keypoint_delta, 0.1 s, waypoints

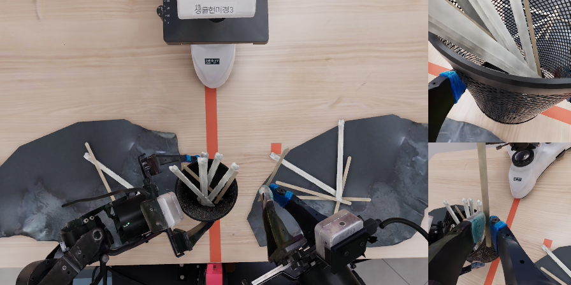R 67 482 -57, -49 40 78, 87 34 36, 5. L -13 623 -64, 87 35 35, 38 0 -93, 85. Camera 706, 0 100 1, 100 0 0

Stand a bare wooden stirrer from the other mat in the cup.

R468528493467442490455435496 L500499502484502534516503459
